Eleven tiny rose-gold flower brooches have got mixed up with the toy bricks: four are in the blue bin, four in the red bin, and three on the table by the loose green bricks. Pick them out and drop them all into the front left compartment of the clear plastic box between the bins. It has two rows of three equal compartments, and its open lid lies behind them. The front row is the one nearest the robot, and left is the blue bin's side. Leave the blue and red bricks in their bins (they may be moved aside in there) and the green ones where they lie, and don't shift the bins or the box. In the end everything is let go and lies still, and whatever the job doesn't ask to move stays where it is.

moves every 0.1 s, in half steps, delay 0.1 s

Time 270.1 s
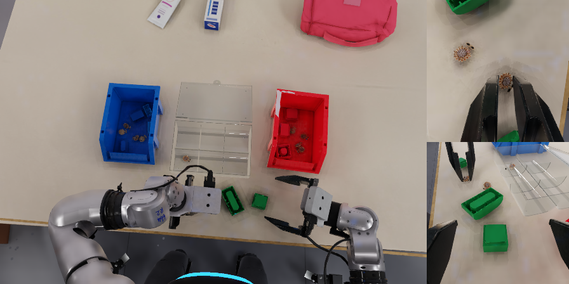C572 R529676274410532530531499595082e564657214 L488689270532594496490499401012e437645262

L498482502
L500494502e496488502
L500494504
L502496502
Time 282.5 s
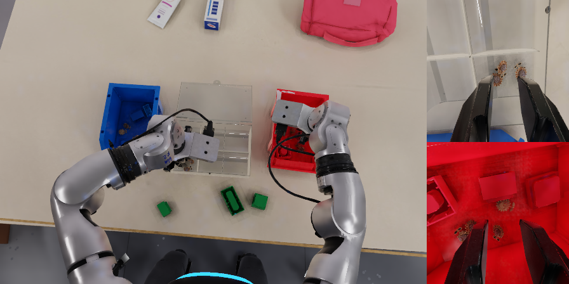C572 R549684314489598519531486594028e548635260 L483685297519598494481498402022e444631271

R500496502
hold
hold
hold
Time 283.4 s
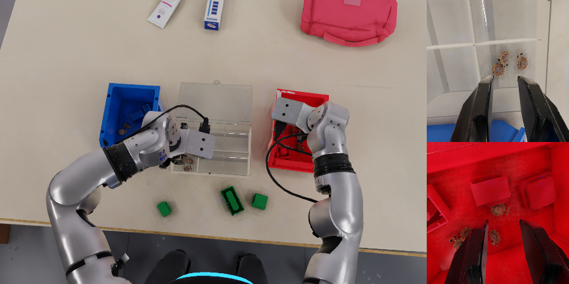C572 R548685316487597523538484591028e547636260 L480682298519598494482498402022e443629270

R494524501501508506500 L453442528
R498520498 L462454520
R498514498 L458458523502498500500
R500510498 L450456524500496500500
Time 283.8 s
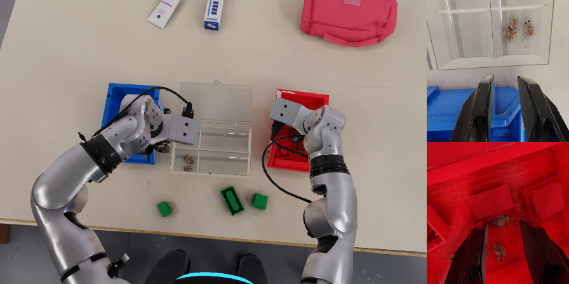C572 R547688316486596524543484589028e546637260 L473674302518598494484497401022e440624269

R500510498 L453458526
R500510498 L447484526502496498500
R500510496 L437506529502496500500
R500510496 L445510527
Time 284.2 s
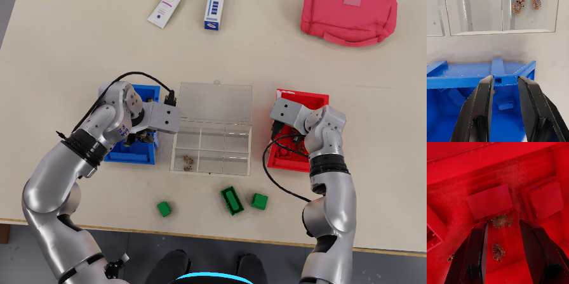C572 R547688316485596525543484589028e545637261 L464670306518598495487497401022e438623268

R497510494498502502480 L454528523502496500500
R497510492496502502480 L460548521e509516505
R497508492498502502490 L466544518502496500500e509512505
R497508492498500500494 L471542513
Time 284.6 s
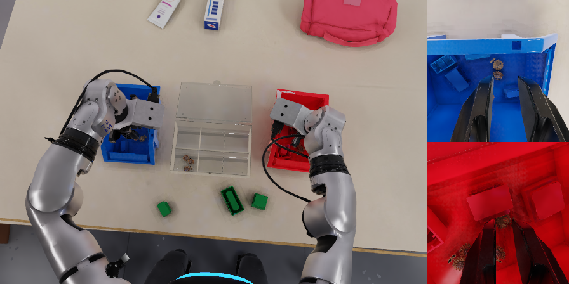C572 R547689316485596525543484589014e545638260 L455676310517598495488497401022e438625268

R497506494498500500494 L475542511502496500500
R497506494496500500494 L481532508
R497506494 L483522506
R497506494 L483520506
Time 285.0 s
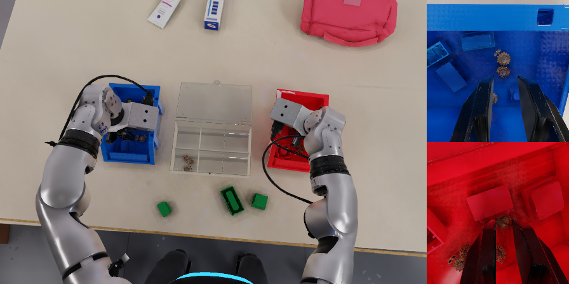C572 R547689316485596526544483588014e546638260 L452683312517598496490497401022e440629269

R500496496 L486514504
R500488496 L490504503
R500488496 L494500501
R500482500 L496500500
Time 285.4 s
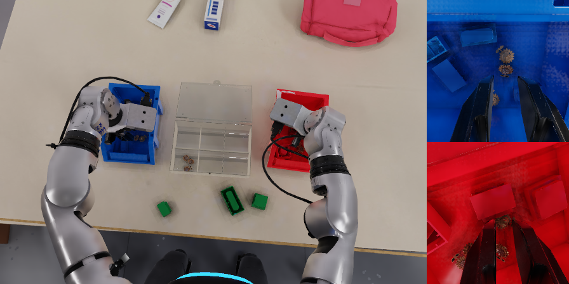C572 R547689315485596524544485589014e546638260 L451685312518598496490498401022e441630269

R500478504 L496500500
R503474506 L496500500
R501472508 L496498500
R501468510
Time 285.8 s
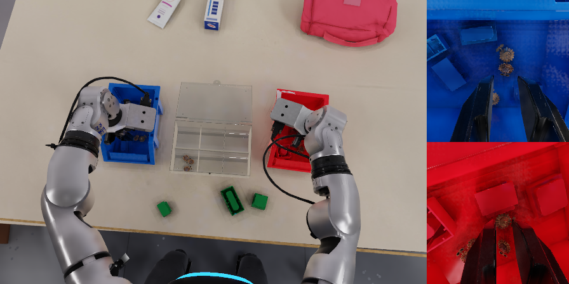C572 R547687315485596522544486589014e547637260 L450685312517598496490498401022e441630269

R501470508
R501478508
R501484508
R501486508
